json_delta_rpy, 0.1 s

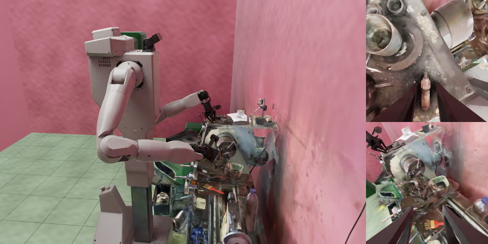R 500 -190 319, 40 85 -35, 82 -50 -28, 45. L 484 394 298, 39 -21 -90, -49 -87 0, 31. Base. Head 5 60. Camera 497 -1635 1024, -11 93 -34, 99 12 0

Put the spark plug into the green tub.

{"left": {"position": {"x": 0.7, "y": 1.0, "z": 0.0}, "rotation": {"roll": 0.3, "pitch": -0.1, "yaw": 0.2}, "grip": 0.16}}
